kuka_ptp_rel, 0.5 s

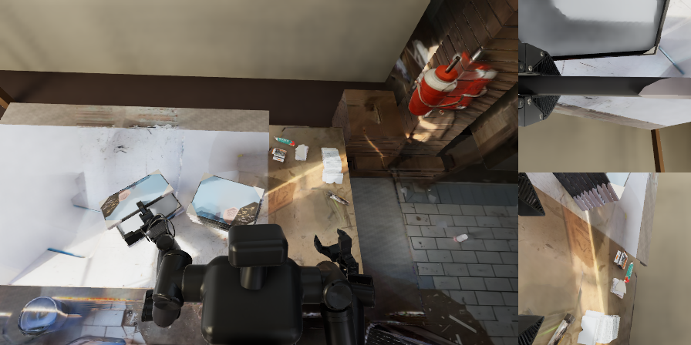R joints 54 -10 -26 -134 -13 18 29, 280 -330 266, 81 23 -55, 28 -96 1, 103. L joints 14 17 11 -99 111 -33 18, 409 572 214, 68 59 -44, 37 25 90, 19. Camera -88 -1 1538, 47 -1 -88, 2 -100 2

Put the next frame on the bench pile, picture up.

L: PTP_REL {A1 -3.97, A2 1.17, A3 -2.19, A4 12.10, A5 7.33, A6 2.51, A7 -8.73}
L: GRIP(11.4)
